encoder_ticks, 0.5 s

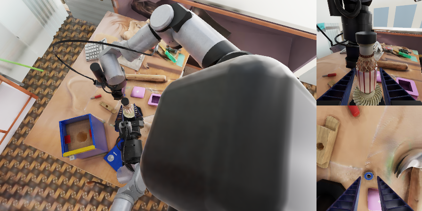R joints -67 -55 82 -77 -80 58 -60, 409 -272 20, 10 1 -100, 17 -99 0, 36. L joints -52 24 -96 -81 -96 38 -58, 330 -184 137, 42 -91 0, -91 -42 1, 54. Camera 131 17 889, 9 -31 -95, -96 -29 0
1286,1417,2976,1175,1136,2706,1370,36,1456,2327,961,1128,961,2484,1391,54

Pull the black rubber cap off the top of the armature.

1269,1391,2967,1139,1130,2724,1380,37,1456,2327,961,1128,961,2484,1391,55
